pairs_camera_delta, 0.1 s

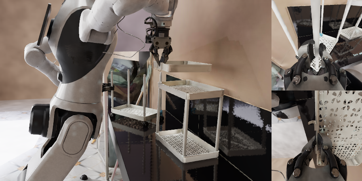R 99 -106 974, -2 95 31, 99 -2 11, 4. L -147 -16 1487, 99 2 -11, -11 18 -98, 11. Camera 448, 0 -98 -19

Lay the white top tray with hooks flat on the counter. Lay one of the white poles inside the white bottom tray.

R: position x=+10 y=+11 z=-61 rotation rx=+0.8 ry=+10.7 rz=+1.3 grip=-4 | L: position x=+0 y=+0 z=+0 rotation rx=-0.1 ry=+0.1 rz=-0.1 grip=-11
